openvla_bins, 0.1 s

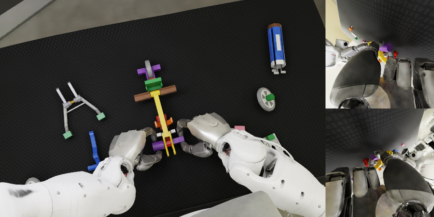R 54 90 901, -48 33 81, 16 94 -29, 11, tips -39 -87 192, -38 -107 194, -20 -77 100, 0 -78 94, 18 -84 82. L -19 110 900, 51 15 85, -34 -87 36, 30, tips -44 77 194, -43 115 194, -22 77 101, -3 78 96, 16 84 85. Camera 940, 0 -26 -97

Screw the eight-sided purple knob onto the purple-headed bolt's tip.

128 128 128 132 127 128 0 128 128 128 128 128 128 128 128 128 128 128 128 128 128 128 128 128 128 113 131 127 84 128 128 128 128 128 128 128 128 128 128 128 128 128 128 128
